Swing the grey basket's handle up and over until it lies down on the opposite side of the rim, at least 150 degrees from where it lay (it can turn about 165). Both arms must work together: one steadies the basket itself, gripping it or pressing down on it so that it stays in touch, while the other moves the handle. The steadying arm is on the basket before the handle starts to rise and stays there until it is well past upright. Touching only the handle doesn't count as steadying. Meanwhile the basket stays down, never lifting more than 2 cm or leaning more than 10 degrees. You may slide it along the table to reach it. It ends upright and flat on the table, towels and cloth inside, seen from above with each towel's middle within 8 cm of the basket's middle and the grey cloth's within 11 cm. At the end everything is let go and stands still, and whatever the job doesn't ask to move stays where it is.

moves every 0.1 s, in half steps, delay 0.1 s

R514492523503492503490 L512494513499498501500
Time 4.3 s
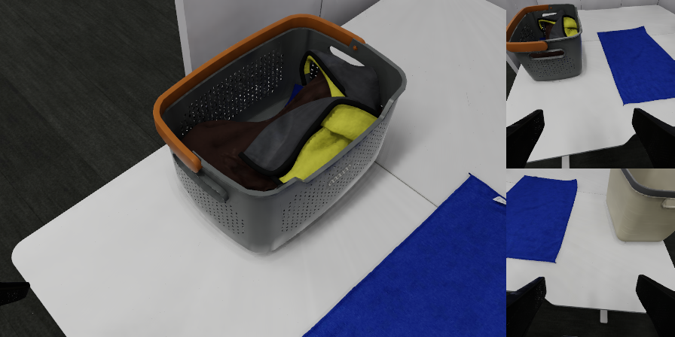C553 R548643191558558557574491433100 L446632297568552551558504419100

R525484547506484505490 L526490525498496506500
R533478572509478505483 L535484539496494507500
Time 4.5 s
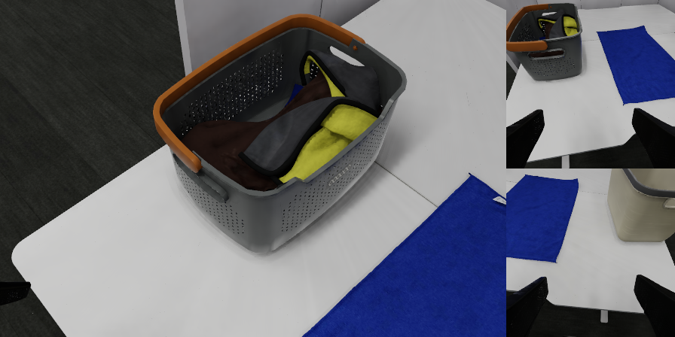C553 R549642193555559559577493436091 L447633299567554551559505419100

R533474583510478504488 L541476547496492504500
R531474586510478504494 L543470549496492502500
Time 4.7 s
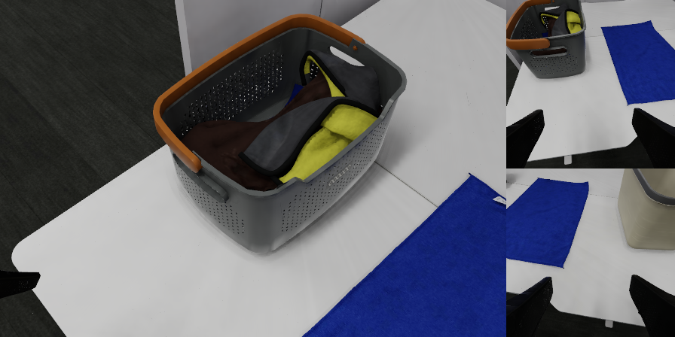C553 R552641199550559564581495442080 L450632302563557552561505421100

R521480564509484502500 L533474535
R510480567509484502488 L531474538499496499500
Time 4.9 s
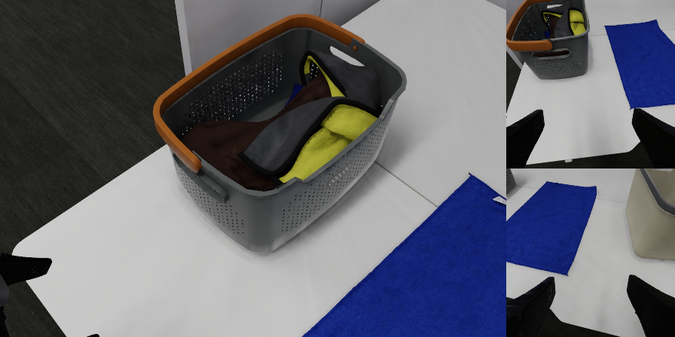C553 R553639206544558568585498447080 L452631306561559553563505422100

R507478573507482501488 L531476544497496500500
R505474588507480501494 L536474553497494500500
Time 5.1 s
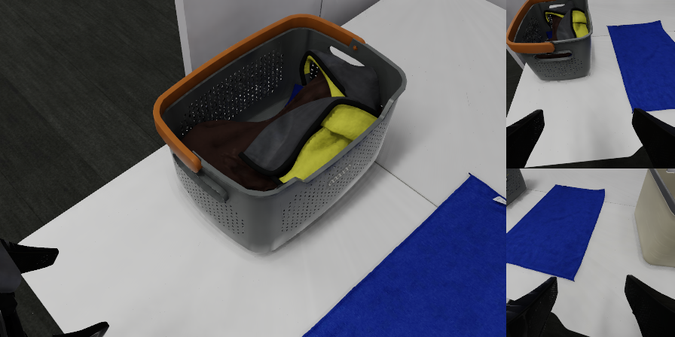C553 R554639210541559570587499450069 L454630309560560553563505423100

R504474568508484500500 L528476541
R496474568508484500489 L525478544501496499500
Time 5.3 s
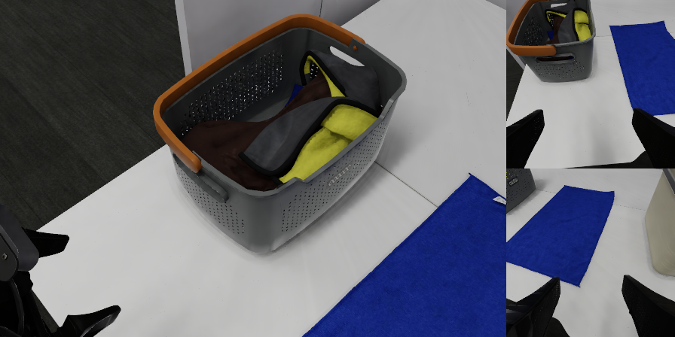C553 R553638217535558573590501456068 L456629312559561553565505424100

R489476573504480498489 L526478549500494500500
R481474588504476498493 L529478561499494501500
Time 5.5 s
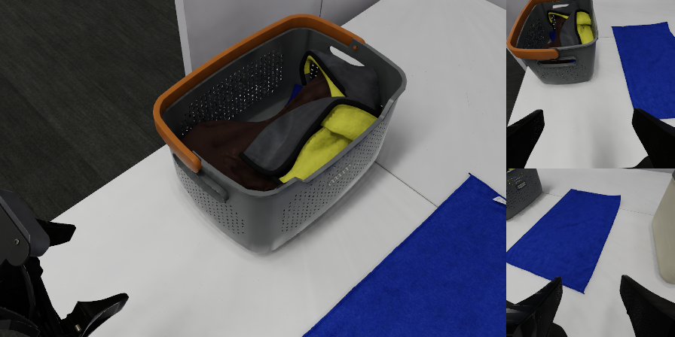C553 R552637222531558575592501461058 L458628316557562554566505425100

R488476564504484498500 L524478545
R485478565504484498488 L524480545500496497493
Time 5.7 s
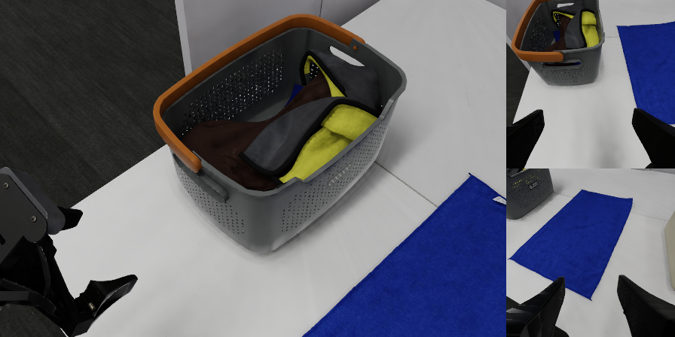C553 R551636228526558577594501467058 L459627320555563555567505426100

R479478572501480499489 L526482549500496497493
R472478585501476499494 L526480561497494497500
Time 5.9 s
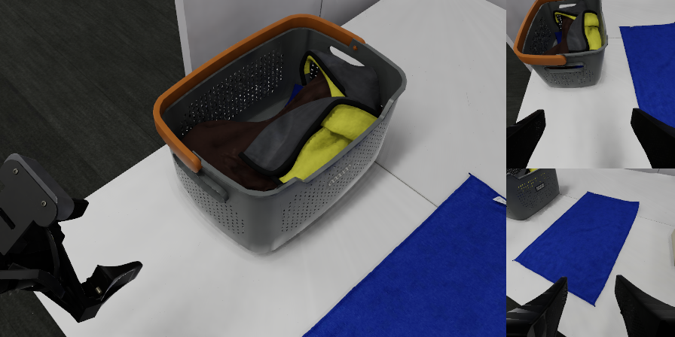C553 R549635233523559577596501471047 L461627323554564554568505427094

R480480565501482499500 L520482547
R477480565501484499488 L520482547500496497500
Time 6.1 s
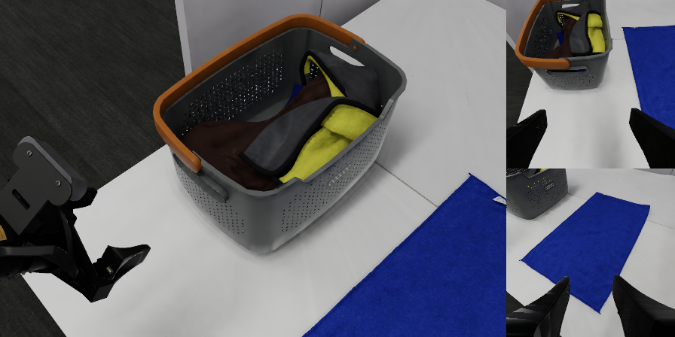C553 R547634239518560578597501476047 L462626328553565555569504428093

R472482574501484499488 L522484554499496499500
R468482587501482499493 L524484564499494499500
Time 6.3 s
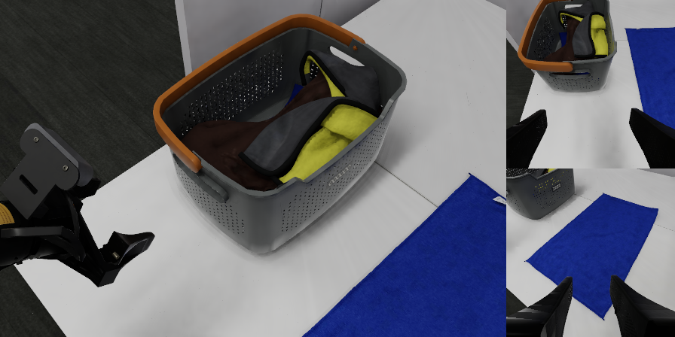C553 R545633243514561578598501481036 L463626331552566554570504428093

R480484565503488500500 L518486549
R478484566503488500489 L517488550500496497493
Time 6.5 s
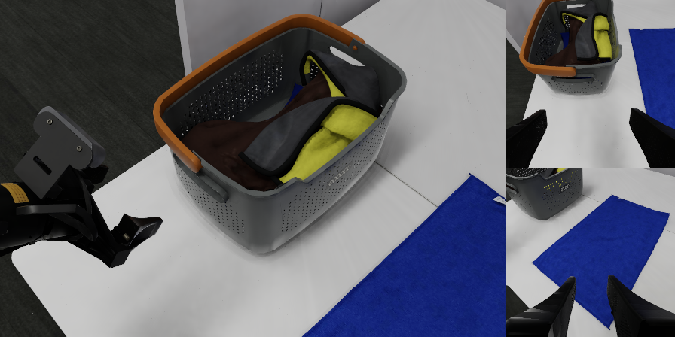C553 R543633248512561578599501484035 L464625334551567554570504429093

R473486572501486499489 L517488556499496499493
R465482584504484498494 L519488565496496499500
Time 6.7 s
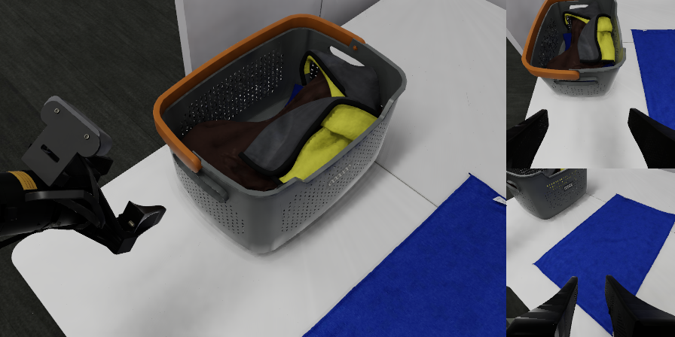C553 R541633254509563577599501488025 L465625339550568554571504430087

R474484565504488498500 L517488550
R474486565504490498488 L517490550
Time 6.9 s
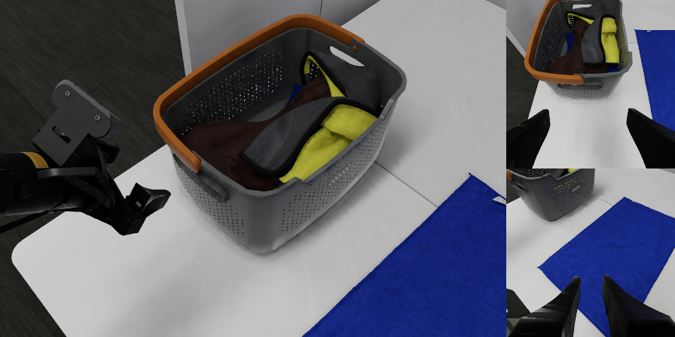C553 R539633260506563578600501492025 L466626344548570553572503431087

R470486573504490498488 L516496554497498497500
R464486586506488500493 L517492566499498499500
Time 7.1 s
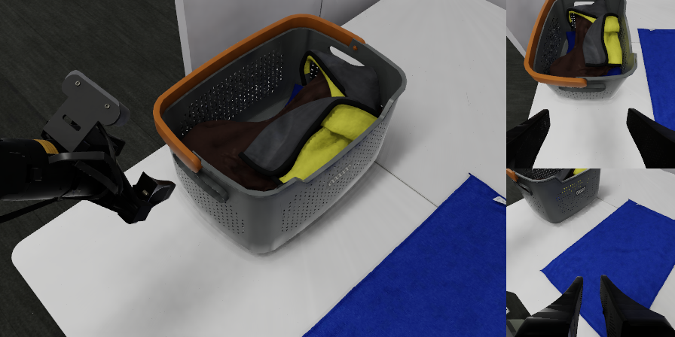C553 R536633265503563577600501495014 L467626347548570552572502431087

R474486565506492500500 L513490552
R476486567507492498493 L513492552499498499493
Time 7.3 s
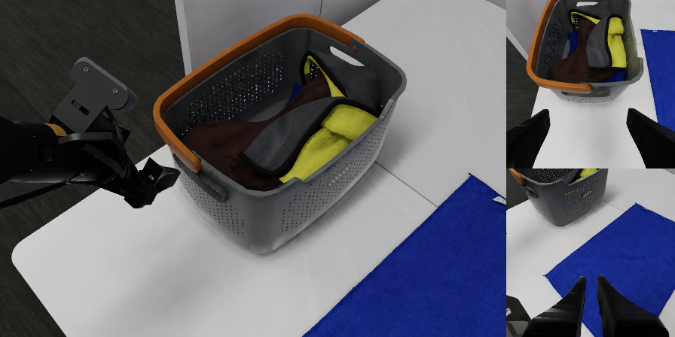C553 R534632271501563578600501498013 L468626351547571552572502431087

R472486571507492498493 L513494557500498497493
R467486586508490500500 L514496566497496497500
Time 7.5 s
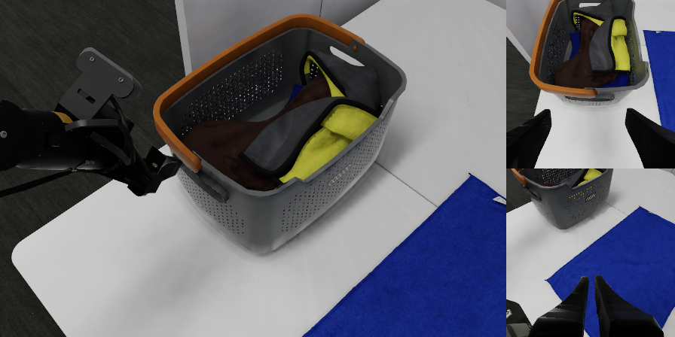C553 R532632276500563578600500500004 L469626355546572552573502431080

R475488564507492501500 L513496549
R476488567508494500500 L511496550
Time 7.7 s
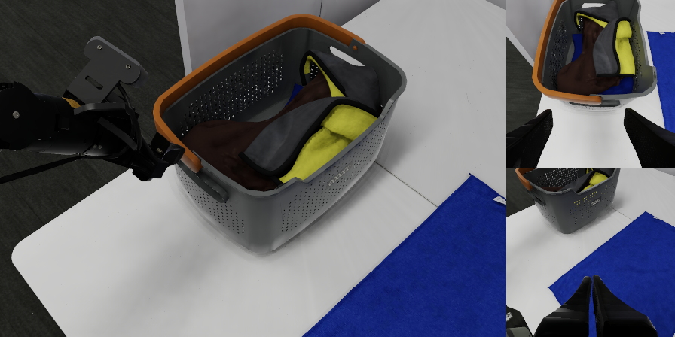C553 R530632282498562579600500502003 L469627360546573551573502432080

R472488574508494500500 L510498555
R465488587511492499500 L509498565
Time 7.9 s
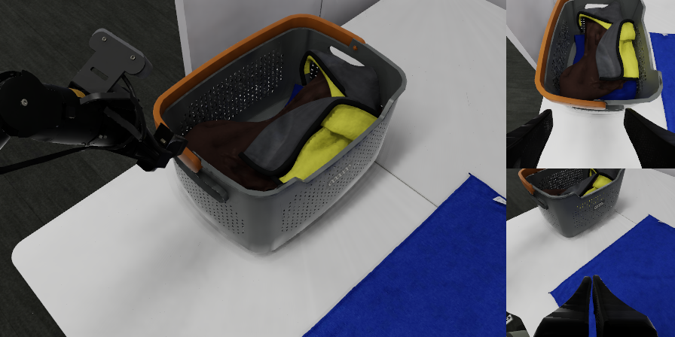C553 R528632287497561579600500504003 L470627363546573551574501432080

R475488564508494500500 L509496550
R475490564508494500500 L509496553501498496492
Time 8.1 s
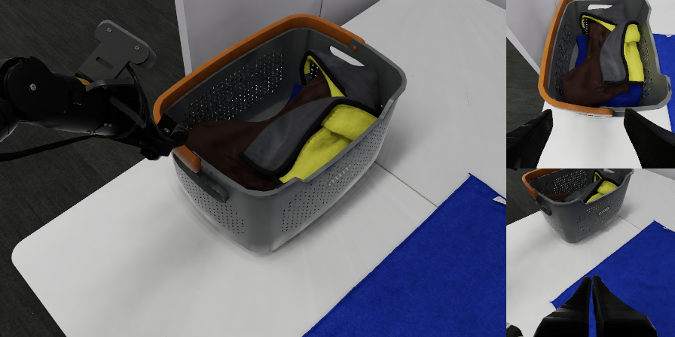C553 R526632293495560580600500506003 L470628368546573550574501432080

R472488571511494499500 L508498558500498497492
R465488584513494501500 L510500567
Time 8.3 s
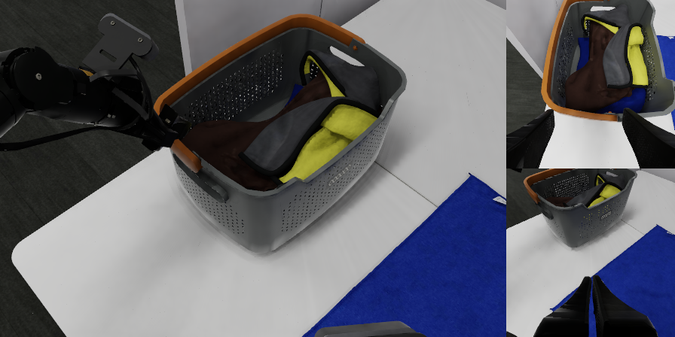C553 R524632298494559581600500507003 L470628372545573551574501433073

R471490563511494499500 L508500548
R470488564511496499500 L508502548
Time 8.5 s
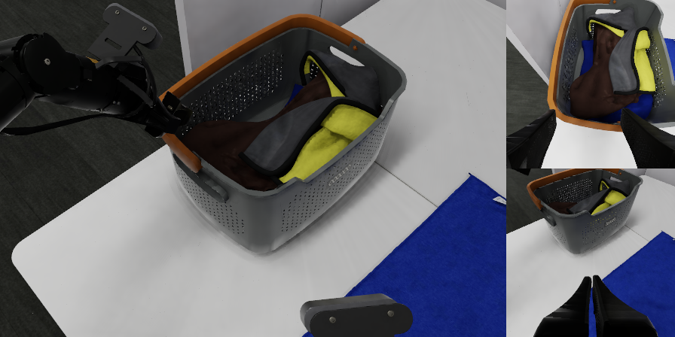C553 R521633304493557582600500509003 L471629377545573551574501433073

R469488571513494501500 L507504552
R462486584514494502500 L506506562
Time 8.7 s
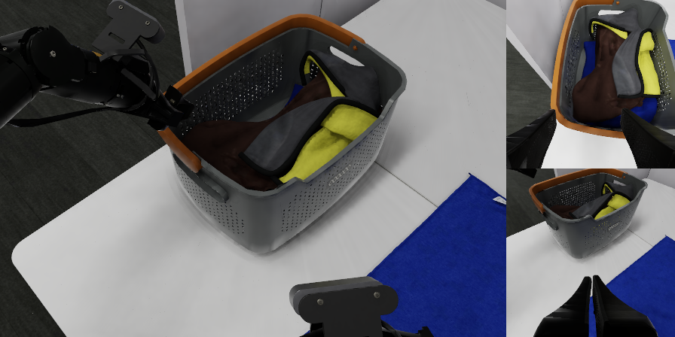C553 R519632309492556583600500510003 L471629380545573551574501433073

R473488564513496501500 L505504545
R471488563513496501500 L508506545500500494493
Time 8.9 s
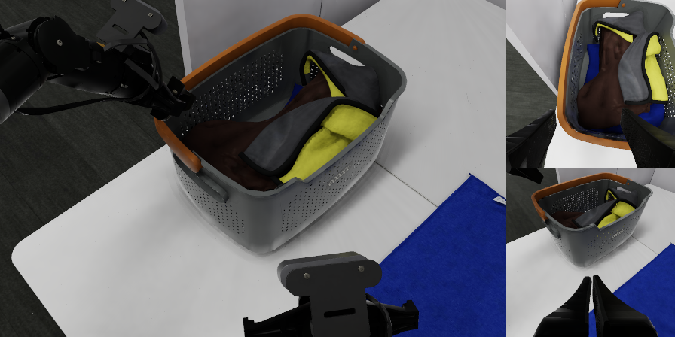C553 R517633314491554583599500511003 L471630384545573551574501433073

R470486570516496500500 L509506550500500494493
R467484583518496500500 L508508560
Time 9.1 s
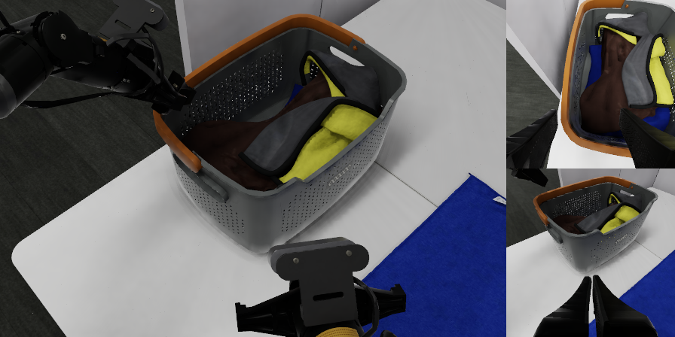C553 R515633320490552585599500512003 L471631388545573551574500433067

R474488562516496500500 L505506545
R478488564517498502500 L505506539
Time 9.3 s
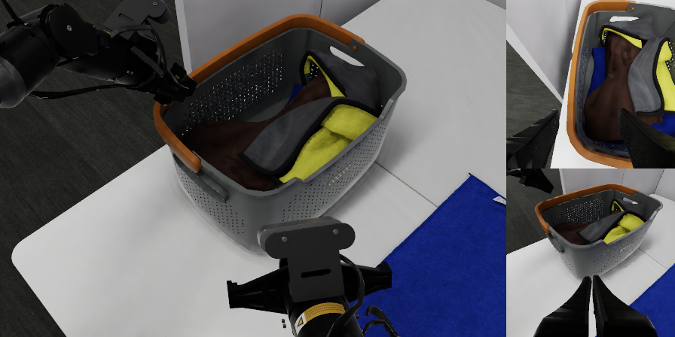C553 R512633326489549587599499513003 L471633393545573551575500434066

R479486572520498502500 L507506541
R477484586523498501500 L507508549501502496500
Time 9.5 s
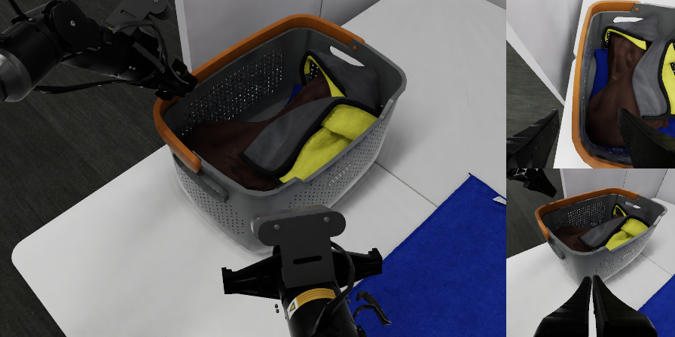C553 R511634332488546588599499513003 L471634396546573551575500433066

R481486563517498502500 L506506535
R485494556517498502500 L506506532501502496493
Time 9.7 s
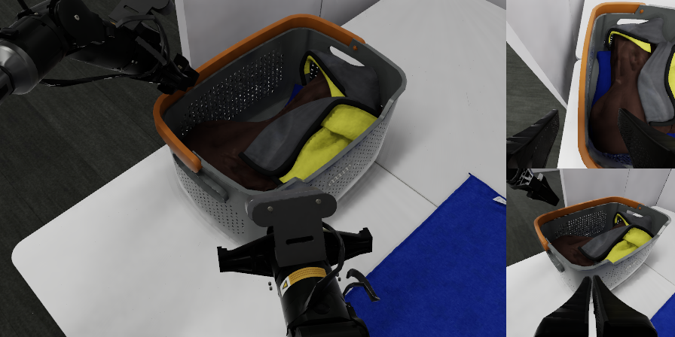C553 R509634338488542590599499514003 L471635400546573551574500433066

R489498554517500502500 L506502529501502496493
R489498557517500502500 L507502531
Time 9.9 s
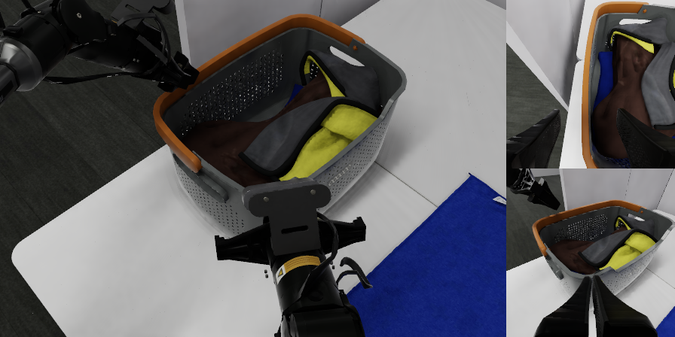C553 R509635342488539591599499514003 L472636402546572551574500433060

R490498545514500502500 L506502524
R492496536514500502500 L505500518
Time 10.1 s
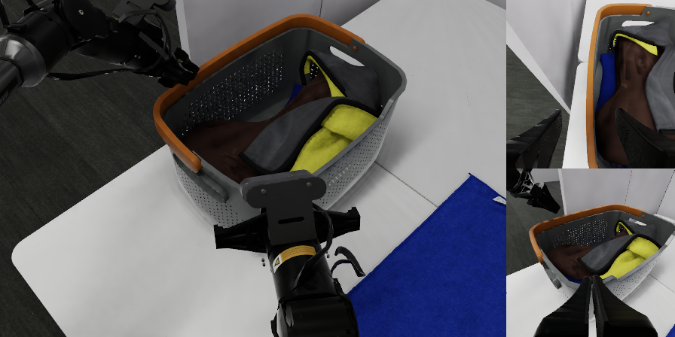C553 R508637347488536592599499514003 L472636404546572551574500433060

R492494530513500501500 L506498514
R492490527513500501500 L505498512
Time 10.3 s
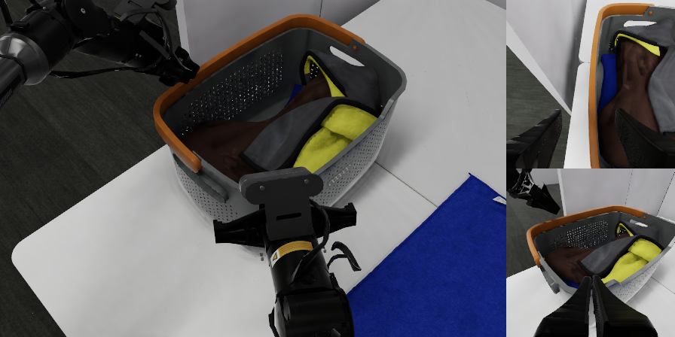C553 R508638349488534593599499514003 L472637405546572551574500433060

R493490523511500502500 L506498511
R493490520510498501500 L505498510501502496500
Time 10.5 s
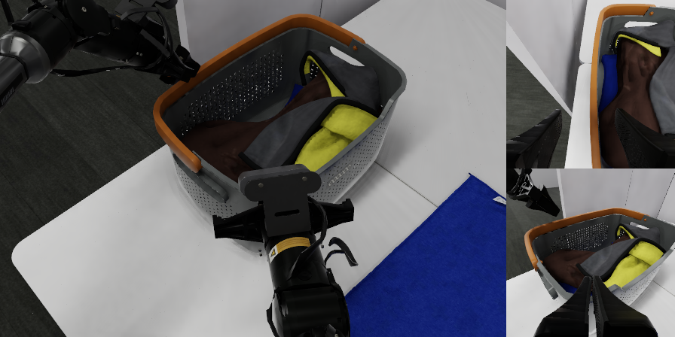C553 R508638351488533594599499513003 L472637406546572551574500433060

R495488514510498501500 L505496507
R495488514510498501500 L506494505
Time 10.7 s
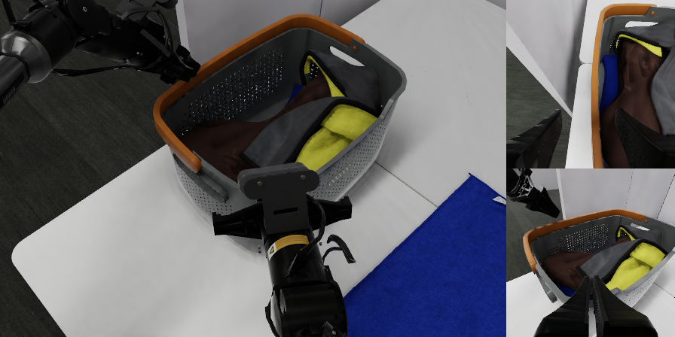C553 R507639352487532594599499514003 L472637406547572551574500432060

R497490516510500501500 L506494502
R498488514510500501500 L506494502
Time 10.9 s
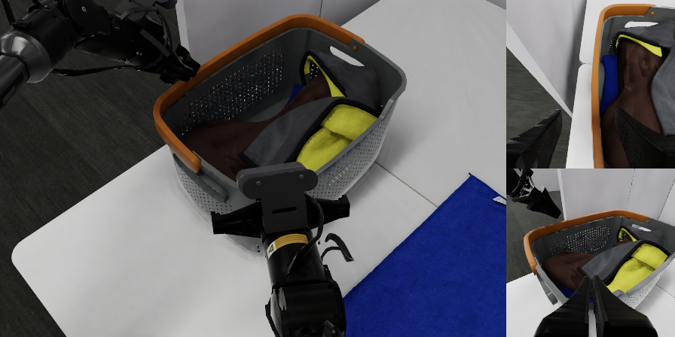C553 R507639353487531594599499514003 L472637407547572551574500432060

R499486510509500502500 L506494502
R500484506507500501500 L506494502
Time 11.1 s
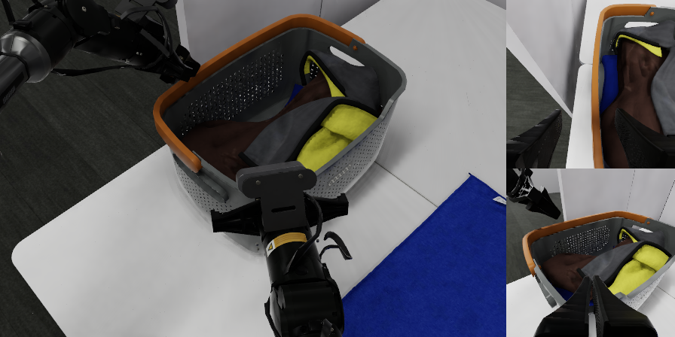C553 R507640354487530595599499514003 L472637407547572551574500432060

R499482504507500501500 L506494502
R500482503507500501500 L506494502
